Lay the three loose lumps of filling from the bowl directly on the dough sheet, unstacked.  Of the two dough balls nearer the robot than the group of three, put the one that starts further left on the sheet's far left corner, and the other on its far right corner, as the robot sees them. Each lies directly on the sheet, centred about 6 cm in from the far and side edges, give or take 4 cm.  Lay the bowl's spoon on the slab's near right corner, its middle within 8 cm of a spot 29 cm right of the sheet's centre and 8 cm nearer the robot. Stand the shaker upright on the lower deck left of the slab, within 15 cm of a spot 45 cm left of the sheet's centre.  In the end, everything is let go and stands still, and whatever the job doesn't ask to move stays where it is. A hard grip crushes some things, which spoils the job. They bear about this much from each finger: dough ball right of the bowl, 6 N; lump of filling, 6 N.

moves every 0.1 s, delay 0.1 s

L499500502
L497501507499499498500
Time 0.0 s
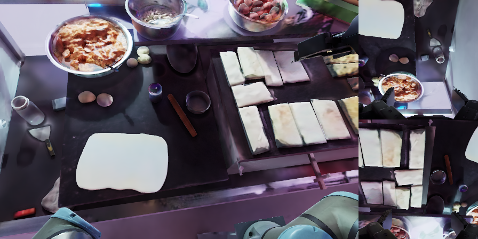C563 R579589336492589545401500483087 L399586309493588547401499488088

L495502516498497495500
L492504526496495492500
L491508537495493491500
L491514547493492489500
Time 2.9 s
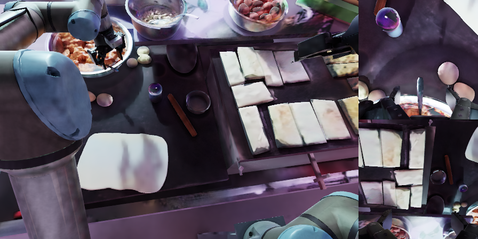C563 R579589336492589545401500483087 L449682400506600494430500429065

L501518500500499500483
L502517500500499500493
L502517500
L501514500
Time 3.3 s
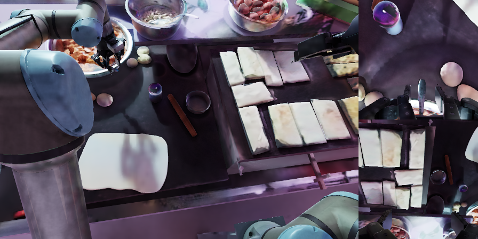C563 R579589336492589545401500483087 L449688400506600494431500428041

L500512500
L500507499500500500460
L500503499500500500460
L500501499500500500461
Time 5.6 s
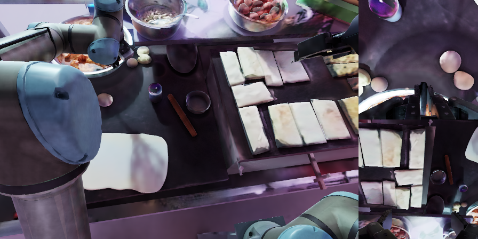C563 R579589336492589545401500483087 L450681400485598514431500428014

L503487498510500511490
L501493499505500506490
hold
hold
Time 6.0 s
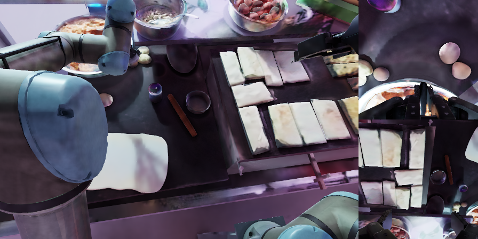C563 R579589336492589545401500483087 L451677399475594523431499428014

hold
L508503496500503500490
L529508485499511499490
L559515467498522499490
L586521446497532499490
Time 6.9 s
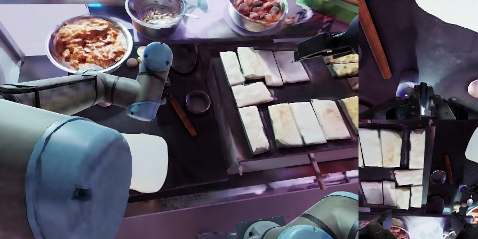C563 R579589336492589545401500483087 L492689368492595529402499479014

L558514419500533499490
L555514410500536499490
L566517377501547499490
L548512392501540499490
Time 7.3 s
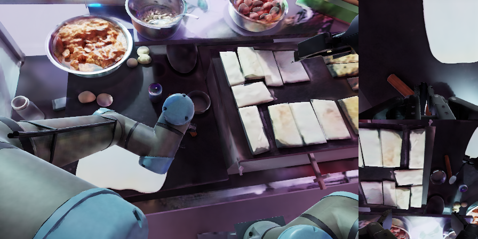C563 R579589336492589545401500483087 L516695334507596528404500526014

L531508414501531499490
L517504445501520500490
L507501476501509500490
L501500494
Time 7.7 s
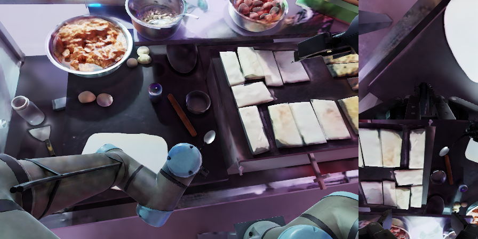C563 R579589336492589545401500483087 L527697306518595525419500559014

hold
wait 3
L500506500
L500512500
L500518500
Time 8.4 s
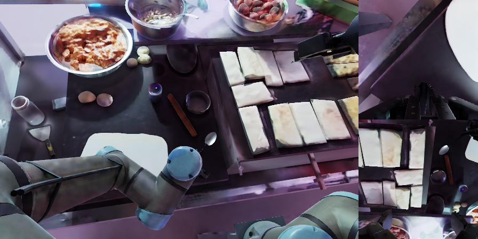C563 R579589336492589545401500483087 L527698305518595525420500559014

L500519499
L500519499
L499518499
L499513499
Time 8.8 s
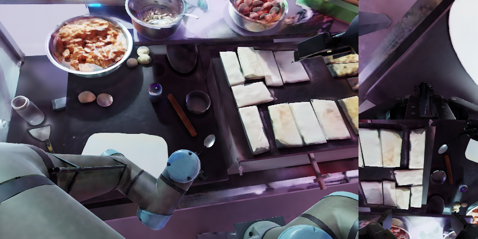C563 R579589336492589545401500483087 L527704305518595525420500559014

L499513499
L500514500
L500518499
L500518500
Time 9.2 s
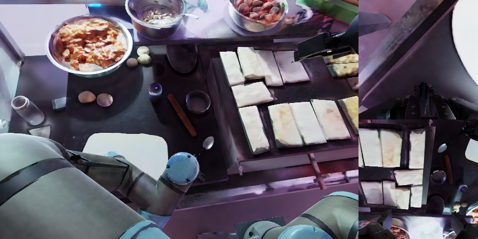C563 R579589336492589545401500483087 L527709305518595525420500559014

L500518500
L500518500
L500513500
L500510500
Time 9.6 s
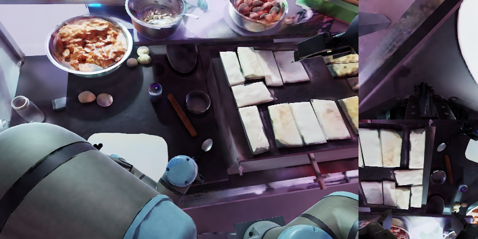C563 R579589336492589545401500483087 L527715305518595525420500559014

L500508500
L500506500500500500517
L500503501500500500517
L501501501500500500517
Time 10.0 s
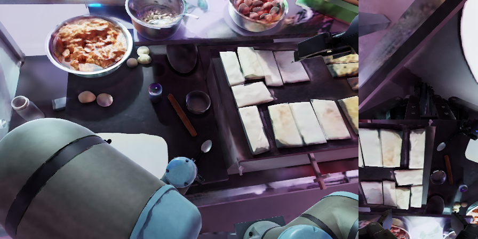C563 R579589336492589545401500483087 L527717305518595525420500559017

L500501501500500500509
hold
hold
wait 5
L500494500500500500540
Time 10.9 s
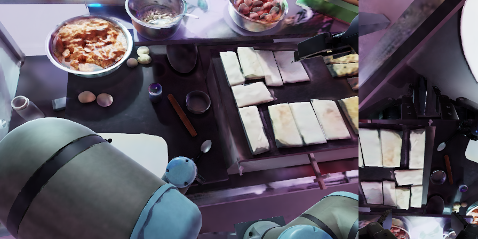C563 R579589336492589545401500483087 L527717305518595525420500559031

L500488500500500500540
L501482500500500500540
L501482500500500500540
L501482500500500500534
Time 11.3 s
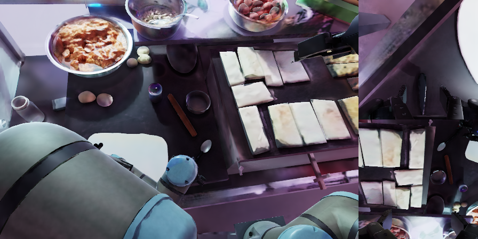C563 R579589336492589545401500483087 L527714305518595525420500559060

L500482500500500500522
L500482500500500500510
L500482499
L501482500
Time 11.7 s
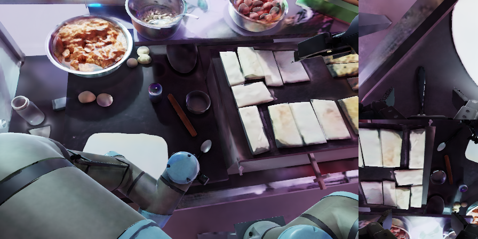C563 R579589336492589545401500483087 L527708305518595525420500559088

L501482500
L501488500
L501493500
L501498500
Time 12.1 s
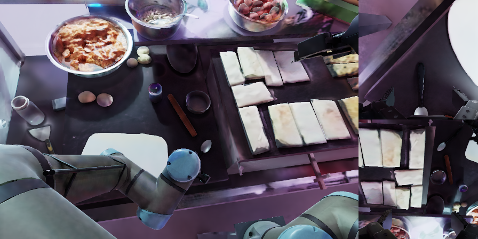C563 R579589336492589545401500483087 L527703305518595525420500559088

L501498500
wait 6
L500500505
L499501519499498501500
L496503538497495502500
L492504558495492503500
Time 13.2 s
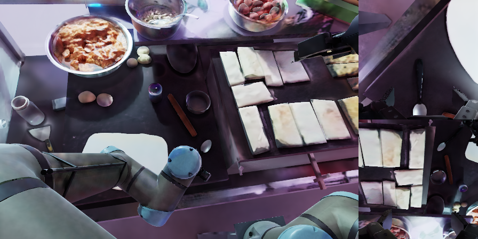C563 R579589336492589545401500483087 L527702309517595525419500559088

L487504573493489504500
L480502584492488504500
L472500590491487504500
L463497592491487504500
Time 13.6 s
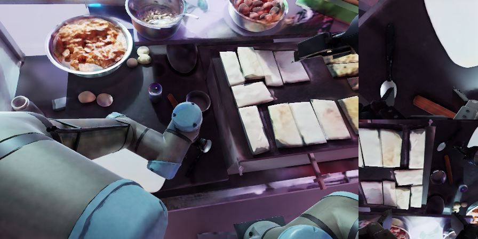C563 R579589336492589545401500483087 L522703335510598518412500547088

L456494590491486504500
L450491584491486504500
L447490575491487503500
L449490564492489502500
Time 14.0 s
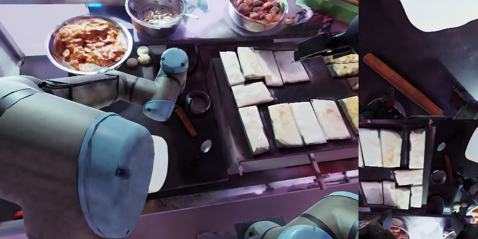C563 R579589336492589545401500483087 L507699367503600508405500532088

L453491551493491502500
L463493537495493502500
L475496522497495501500
L488500510
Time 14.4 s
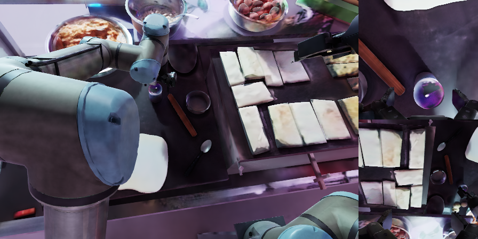C563 R579589336492589545401500483087 L492695385500600501402500521088

L496502502
L499502500
L499502500
L499502500
L499502500
L499502500
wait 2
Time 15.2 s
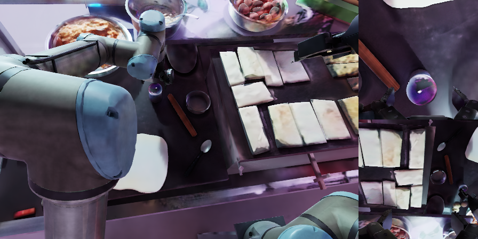C563 R579589336492589545401500483087 L490695386500600500402500520088

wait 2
L501506500
L501512501
L501517501
L501518501
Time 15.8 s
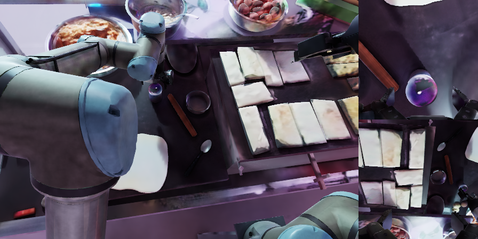C563 R579589336492589545401500483087 L490698387500600500402500520088

L501517501
L501512500
L501511500
L501511501
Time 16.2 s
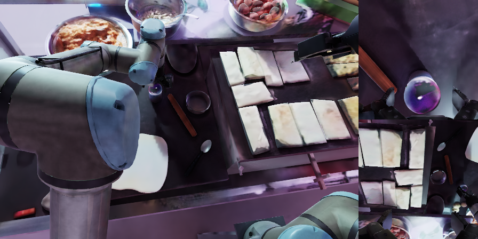C563 R579589336492589545401500483087 L490703387500600500402500520088

L501514501
L501512501
L501510501
L501509501
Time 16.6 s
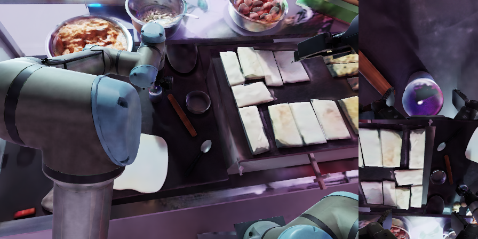C563 R579589336492589545401500483087 L490708387500600500402500520088

L501509501
L501508501
L501506500
L501502500500500500460
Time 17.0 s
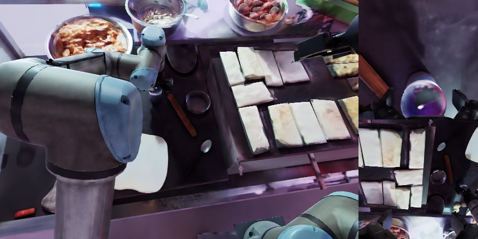C563 R579589336492589545401500483087 L490711388500600500402500520088

L501500500500500500460
L501500499499500500460
L501500500500500500460
L501500500500500500460
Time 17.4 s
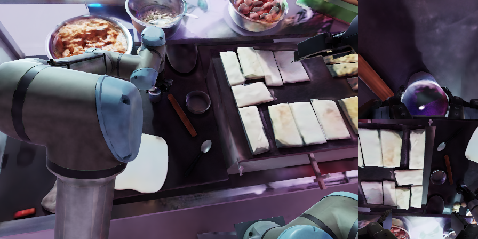C563 R579589336492589545401500483087 L490711388500600500402500520058

L501500500500500500460
L500500499499500500460
L500500499500500500460
hold
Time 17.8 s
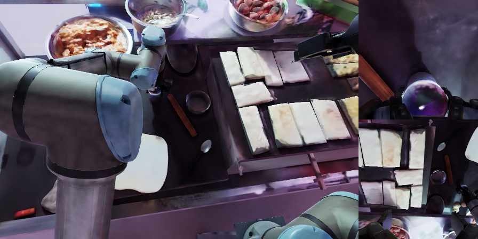C563 R579589336492589545401500483087 L490711388500600500402500520057

hold
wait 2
L500494499
L500488499
L500483500
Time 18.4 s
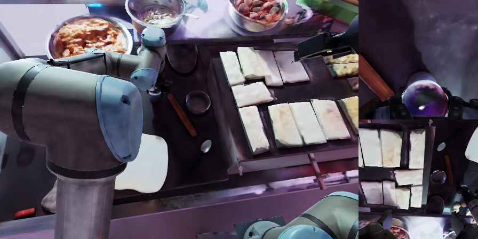C563 R579589336492589545401500483087 L490710387500600500402500520058

L500482501
L500488502
L500493502
L500497502
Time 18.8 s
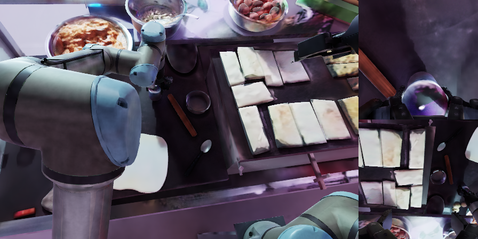C563 R579589336492589545401500483087 L490706387500600500402500520058

L500497502
L500497502
L500498501
L500498501
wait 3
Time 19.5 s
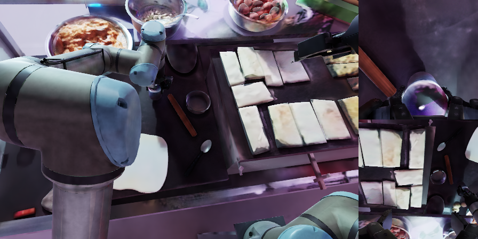C563 R579589336492589545401500483087 L490706388500600500402500520058

hold
L489494499
L460480494
L420461483
L387447467
L372441448
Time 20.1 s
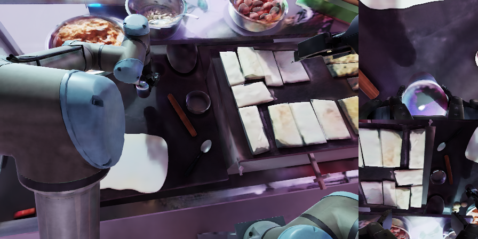C563 R579589336492589545401500483087 L473697384500600500402500520058

L415462461
L420466450
L423470439
L407464416
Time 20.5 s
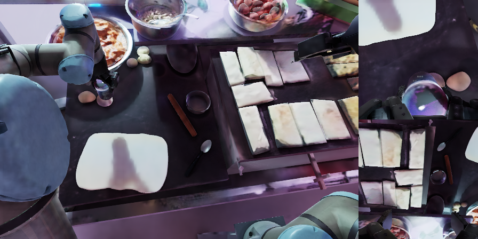C563 R579589336492589545401500483087 L439681368500600500402500520058

L434475429
L461487452
L483495478
L497500494
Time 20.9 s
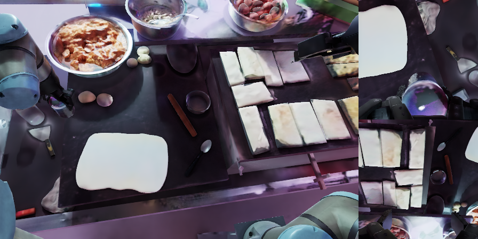C563 R579589336492589545401500483087 L416672345500600501402500520058

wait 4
L497505500
L486517502
L471536503
L456555502
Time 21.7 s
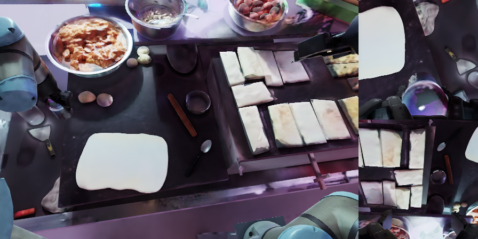C563 R579589336492589545401500483087 L413675345500600501402500520058

L446570498
L439580491
L436588481
L437591471
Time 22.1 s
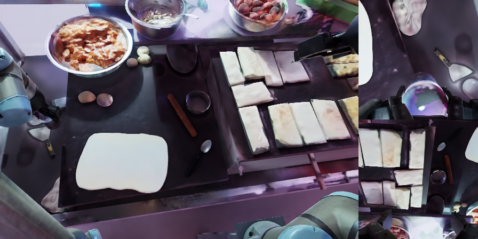C563 R579589336492589545401500483087 L393700344500600501402500520058

L443590462
L451585456
L460577453
L470567453
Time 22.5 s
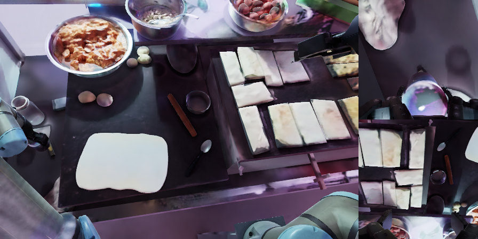C563 R579589336492589545401500483087 L373731331500600501402500520058

L479555458
L487541466
L492525478
L497511489
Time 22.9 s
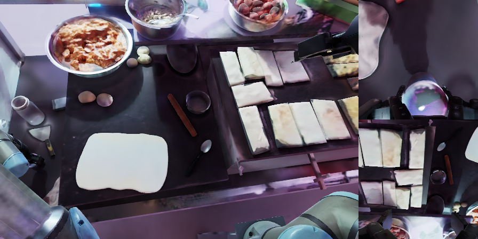C563 R579589336492589545401500483087 L366750317500600501402500520058

L499503497
hold
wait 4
L500506499
L500511500
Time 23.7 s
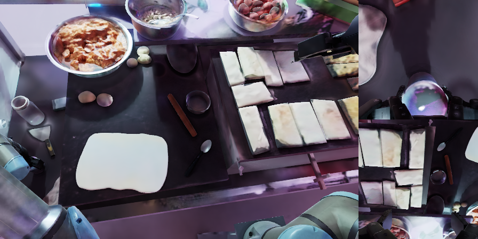C563 R579589336492589545401500483087 L365751316500600500402500520058

L500512500
L499509500
L500504500500500500515
L499502501500500500515
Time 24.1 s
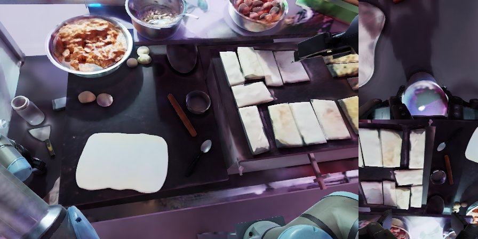C563 R579589336492589545401500483087 L366755316500600500402500520058

L499500501500500500515
L499500501500500501511
hold
hold
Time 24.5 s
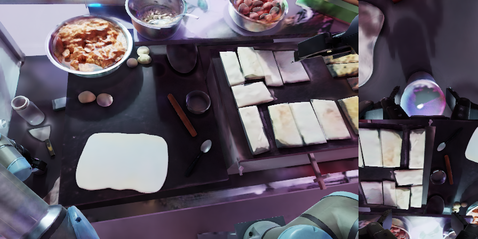C563 R579589336492589545401500483087 L365755316500600500402500520072

hold
hold
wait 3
L500494500500500500516
L500488500500500500516
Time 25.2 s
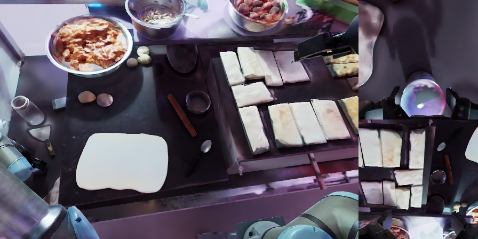C563 R579589336492589545401500483087 L365755316500600500402500520072

L500482500500500500515
L499481501
L499481501
L499482501
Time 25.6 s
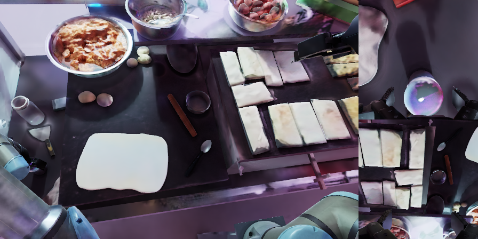C563 R579589336492589545401500483087 L366750315500600500402500520088

L499482501
L499486501
L499485501
L499485501
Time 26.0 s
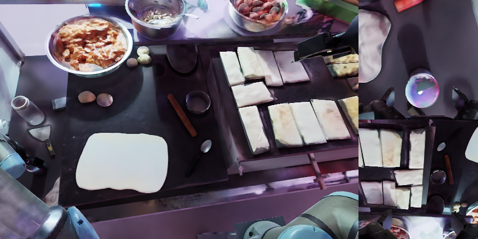C563 R579589336492589545401500483087 L366745315500600500402500520088

L499482501
L499482501
L499481501
L499481501
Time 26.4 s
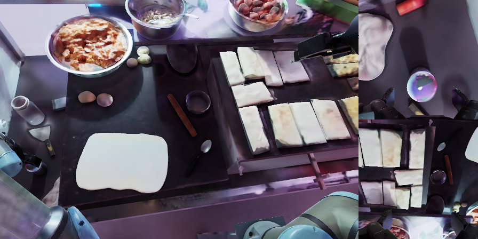C563 R579589336492589545401500483087 L366739315500600500402500520088

L499482501
L499486501
L499486501
L499485501
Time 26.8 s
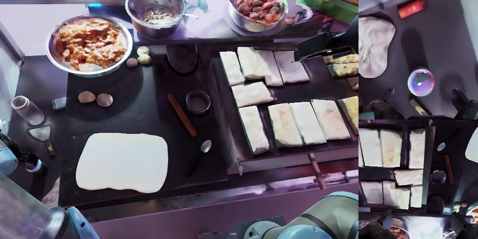C563 R579589336492589545401500483087 L366734316500600500402500520088

L499482501
L499482501
L499482500
L499481500
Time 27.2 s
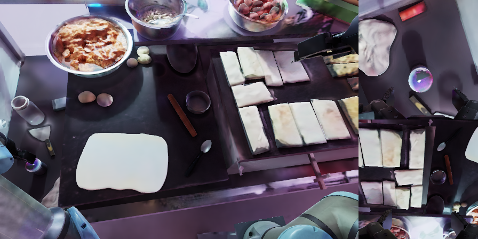C563 R579589336492589545401500483087 L365728316500600500402500520088

L499481500
L499485501
L499492501
L499497501
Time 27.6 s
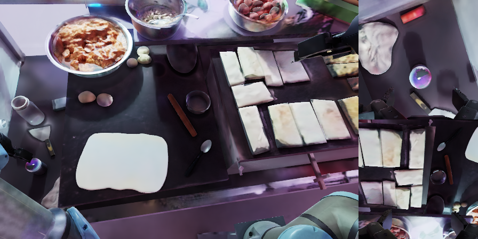C563 R579589336492589545401500483087 L366723316500600500402500520088

hold
hold
L502500506501502499500
L508502520503508495500
L519503540507516490500
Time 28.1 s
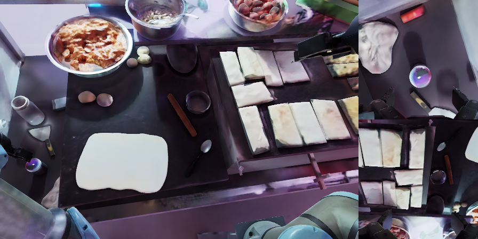C563 R579589336492589545401500483087 L366722318502600501403501522088

L531504559511524486500
L542502572515530483500
L550498581518533481500
L557491584521534480500
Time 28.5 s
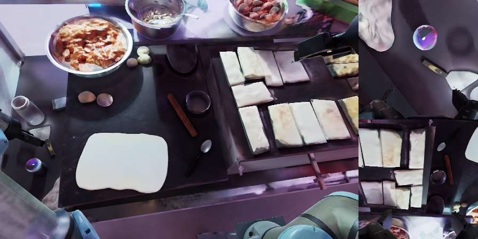C563 R579589336492589545401500483087 L377723338520597512414512550088

L561485583523533480500
L561480577523531481500
L556478568522526483500
L549478557520521486500
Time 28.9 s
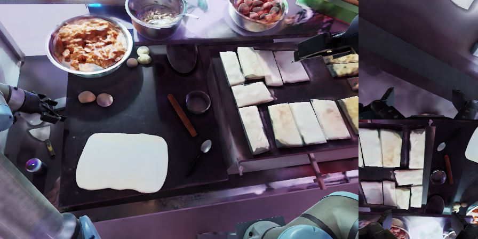C563 R579589336492589545401500483087 L399717367550583523444510582088

L538482543516515489500
L525488527511510493500
L511495511505504496500
L503500502
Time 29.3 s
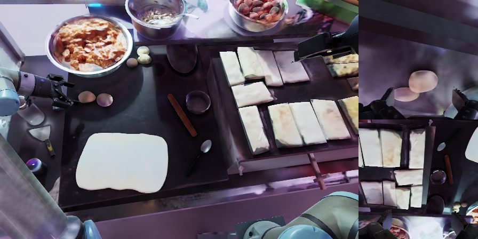C563 R579589336492589545401500483087 L411710382565571527461500592088

hold
L499502499
hold
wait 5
L504505502499500501482
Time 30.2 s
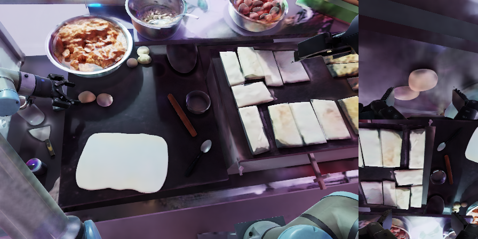C563 R579589336492589545401500483087 L412710382565570528461500592088

L508509504499500502482
L511512505499500502483
L511512505
L511513505499500501500
